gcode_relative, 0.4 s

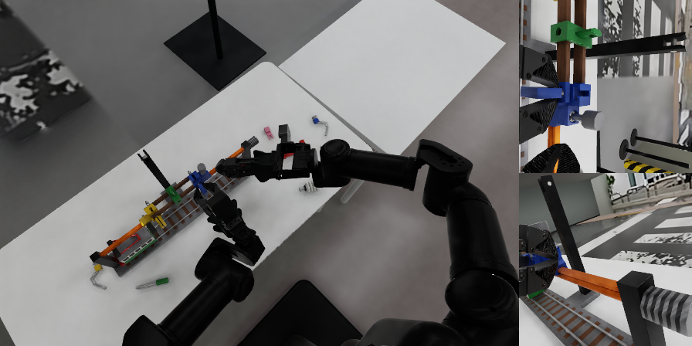R 601 -172 177, 70 62 -36, -42 -4 -90, 0. L 586 -93 177, 91 -8 -41, -9 -100 -2, 11. Camera 242 6 1053, 28 -27 -92, -69 -72 0

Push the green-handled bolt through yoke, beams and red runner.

T1 G91 G1 X0.6 Y-0.4 Z0.2 A0.2 B0.0 C0.4 S0.0
T2 G91 G1 X1.0 Y0.0 Z2.7 A-0.2 B-0.1 C0.1 S21.9
